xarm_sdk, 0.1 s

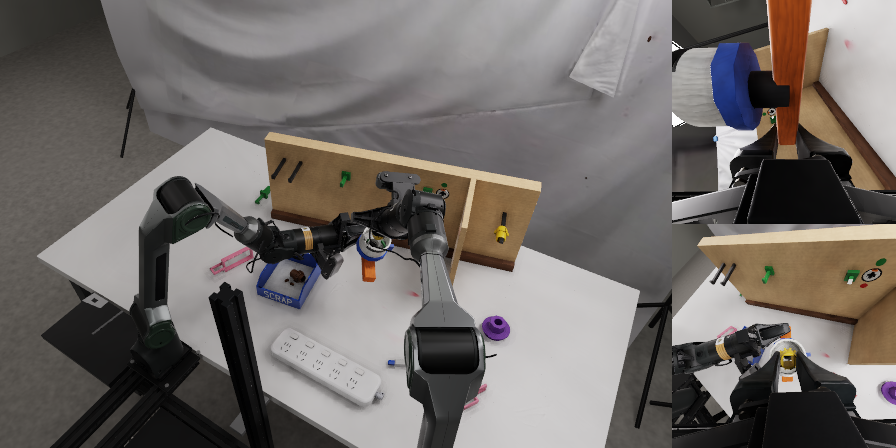R 373 -15 270, 40 49 -78, 56 -80 -21, 21. L 423 53 173, 77 -62 -15, 6 30 -95, 22. Camera -314 -331 1018, 60 38 -70, 53 -85 0
right.set_servo_cartesian([373.3, -14.8, 270.1, -164.6, -36.3, 25.7])
right.set_gripper_position(183)
left.set_servo_cartesian([422.8, 53.3, 172.7, -98.7, 15.9, -131.0])
left.set_gripper_position(188)

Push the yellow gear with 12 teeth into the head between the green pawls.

right.set_servo_cartesian([373.5, -14.7, 269.6, -164.6, -36.3, 25.7])
right.set_gripper_position(0)
left.set_servo_cartesian([423.2, 53.6, 173.4, -98.6, 15.8, -130.9])
left.set_gripper_position(0)
